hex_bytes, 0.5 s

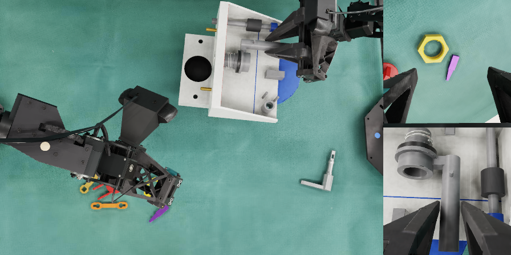R 178 670 291, -75 66 7, 8 -1 100, 17. L -39 684 44, 32 95 -5, 84 -31 -44, 69. Camera 801, 4 98 20, 100 -4 0

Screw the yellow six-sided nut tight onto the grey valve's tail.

7FF806802800800800FFF7927ED8ACA9C7AA452000
